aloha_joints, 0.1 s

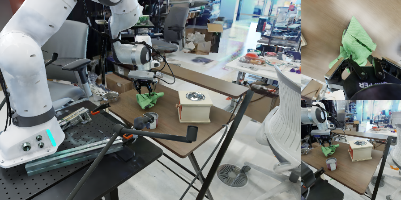R joints -7 42 18 -113 -28 153 -2, 586 127 38, 2 0 -100, -57 82 -1, 56. Camera -113 -724 600, 58 66 -47, 75 -66 0
[-0.124, 0.741, 0.310, -1.972, -0.492, 2.668, -0.038, 0.63]

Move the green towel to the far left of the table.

[-0.141, 0.723, 0.326, -1.988, -0.477, 2.647, -0.053, 0.16]
